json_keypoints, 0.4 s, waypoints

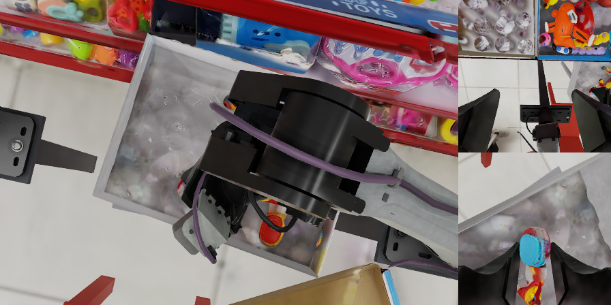R -1 21 51, -41 63 -67, 54 75 38, 36. L 276 360 538, 45 1 -89, 3 -100 1, 87. Camera -5 5 948, 7 -2 -100, 22 -98 4
{"right": {"points": [48.0, -54.1, 130.5, -15.7, 0.1, 40.1, 14.4, 42.0, 61.2]}, "left": {"points": [222.2, 359.6, 645.6, 277.5, 306.9, 538.7, 274.6, 413.9, 538.0]}}

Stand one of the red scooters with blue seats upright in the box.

{"right": {"points": [48.2, -50.8, 158.9, -6.7, 18.8, 77.4, 3.9, 33.7, 85.4]}, "left": {"points": [222.0, 359.6, 645.7, 277.4, 306.9, 538.8, 274.5, 413.8, 538.2]}}
